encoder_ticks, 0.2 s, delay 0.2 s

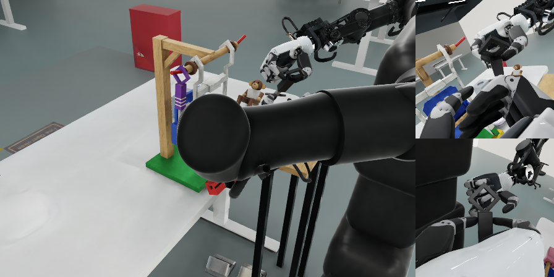R joints 55 -56 15 104 -51 13 29, 283 -62 312, -53 80 -28, 77 59 22, 19, tips -3 110 202, -6 153 207, -16 119 142, -33 122 143, -50 129 144. L joints -73 44 20 -117 -119 -2 33, 271 -8 287, 73 -68 0, -62 -67 -41, 30, tips 40 105 199, 44 160 203, 41 120 137, 59 124 134, 77 131 132. Camera -9 727 686, 46 -70 -55, -83 -55 1
2670,1408,2219,3226,1464,2197,2379,19,-3,110,202,-6,153,207,-16,119,142,-33,122,143,-50,129,144,1212,2553,2272,714,693,2029,2428,30,40,105,199,44,160,203,41,120,137,59,124,134,77,131,132

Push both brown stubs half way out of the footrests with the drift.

2668,1424,2227,3231,1474,2198,2375,0,-3,109,202,-6,152,207,-16,119,142,-33,122,143,-50,129,144,1292,2486,2180,746,601,2085,2445,36,40,106,199,44,159,203,41,120,137,59,123,134,77,131,132
